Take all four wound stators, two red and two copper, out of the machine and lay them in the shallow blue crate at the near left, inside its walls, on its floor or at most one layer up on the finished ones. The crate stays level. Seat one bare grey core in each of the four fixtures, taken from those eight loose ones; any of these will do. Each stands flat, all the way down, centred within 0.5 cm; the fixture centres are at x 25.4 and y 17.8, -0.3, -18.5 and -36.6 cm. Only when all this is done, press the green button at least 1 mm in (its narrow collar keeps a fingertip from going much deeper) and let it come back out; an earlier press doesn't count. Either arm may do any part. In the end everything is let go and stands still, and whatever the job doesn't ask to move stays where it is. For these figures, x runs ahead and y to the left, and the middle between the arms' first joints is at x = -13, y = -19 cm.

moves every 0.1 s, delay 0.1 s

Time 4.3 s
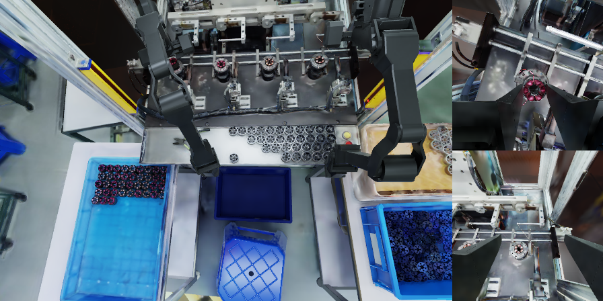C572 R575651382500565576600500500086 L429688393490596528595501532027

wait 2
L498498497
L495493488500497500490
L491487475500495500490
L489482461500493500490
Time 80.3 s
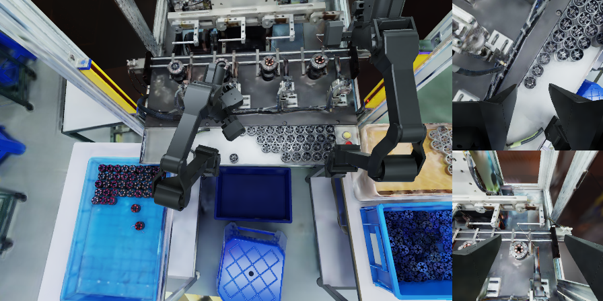C572 R575651382500565576600500500086 L485692332527595515551499414043

hold
L500511501
L500535502
L500554500
L500547498
L500523498
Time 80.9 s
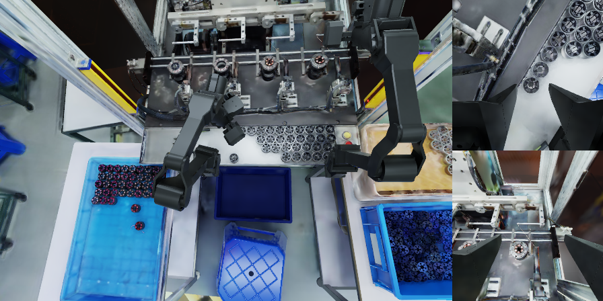C572 R575651382500565576600500500086 L484708332527595515551499414043

L500505500
hold
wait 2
L499506500
L498512501
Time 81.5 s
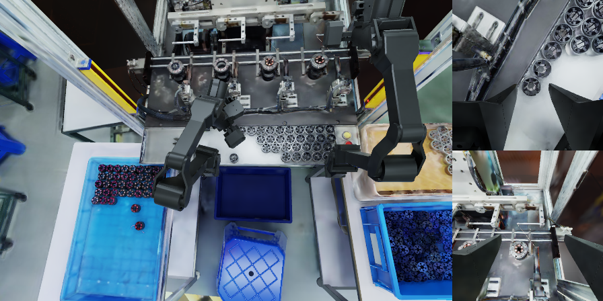C572 R575651382500565576600500500086 L484710332527595515551499414043

L498514501
L499511501
L500510500
L500510500
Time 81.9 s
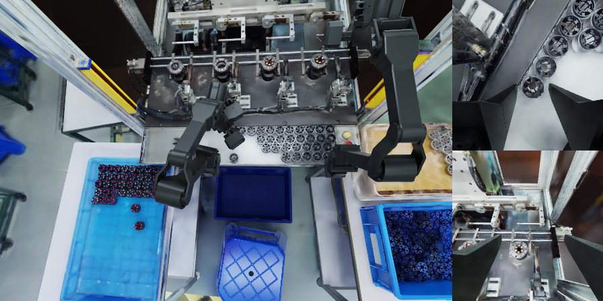C572 R575651382500565576600500500086 L484715332527595515552499414043

L500506500
L500505500
L500505500
L500504500500500499460
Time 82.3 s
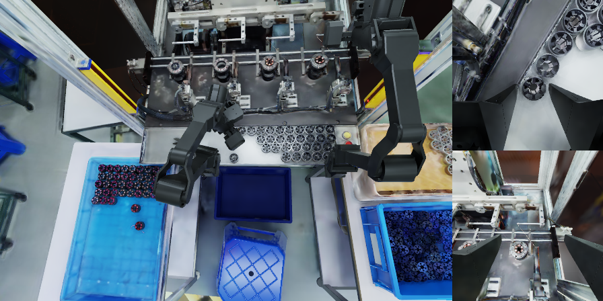C572 R575651382500565576600500500086 L484717332527595515552499414043

L500501500500500500460
L500500500500500500468
L500500500500500500469
L500500500500500500469
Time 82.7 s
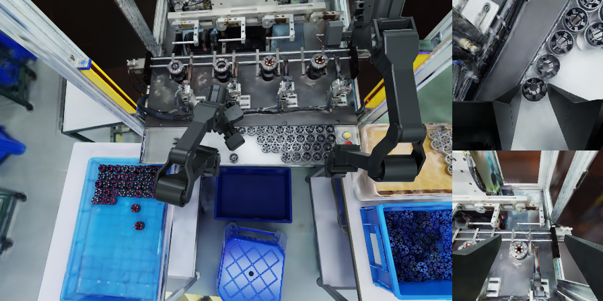C572 R575651382500565576600500500086 L484718332528595515551499414031

L500500500500500500469
L500494500
L500488500
L500485501
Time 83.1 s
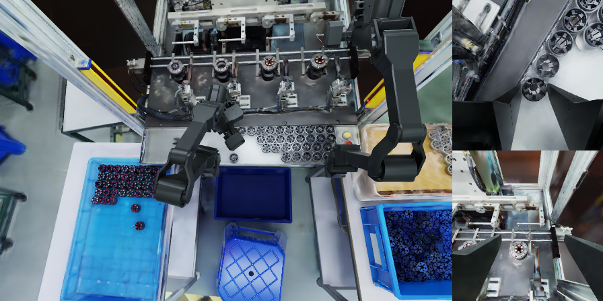C572 R575651382500565576600500500086 L484716332528595515551498414031

L500485501
L500485500
L500488501
L500495500
